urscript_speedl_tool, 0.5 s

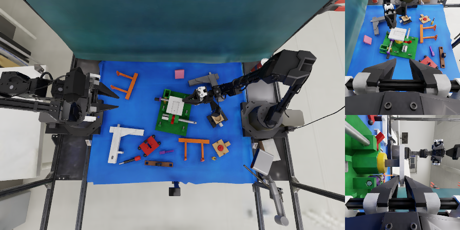R 72 677 214, -96 -1 -29, 1 -100 0, 10. L -191 500 153, 82 58 2, 1 1 -100, 28. Camera 801, 2 98 21, 100 -2 0

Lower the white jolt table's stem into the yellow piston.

speedl(in_tool([0.002, -0.028, -0.001, 0.00, -0.02, -0.01]), a=5) # right
rq_move(255) # right
speedl(in_tool([0.000, 0.000, 0.000, 0.00, 0.00, 0.00]), a=5) # left
rq_move(142) # left
